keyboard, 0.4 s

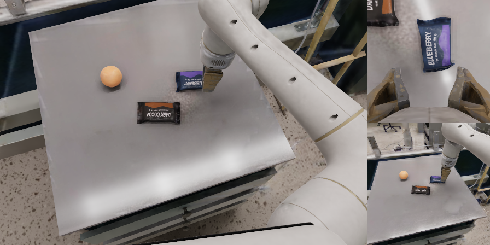R 56 674 434, -13 99 6, 3 -6 100, 78. Camera 740, -1 91 40, 100 1 0

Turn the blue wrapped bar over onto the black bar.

> a9 f9 w5 k2 q2 l6
